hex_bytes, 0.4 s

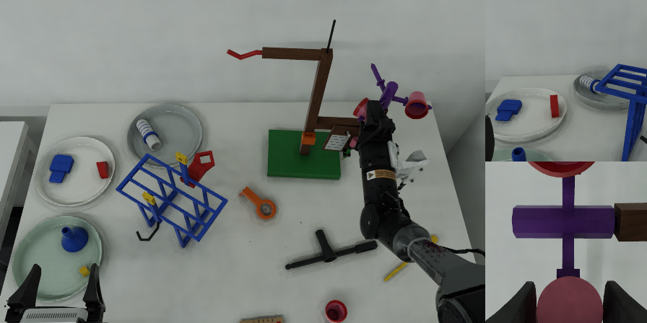R 241 669 488, 3 -1 100, -3 100 1, 37. L -294 713 195, -2 8 100, 100 2 2, 89. Camera 912, 0 87 50, 100 0 0

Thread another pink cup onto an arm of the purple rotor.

7F280A7FE8007F67F4734800800800800800800000
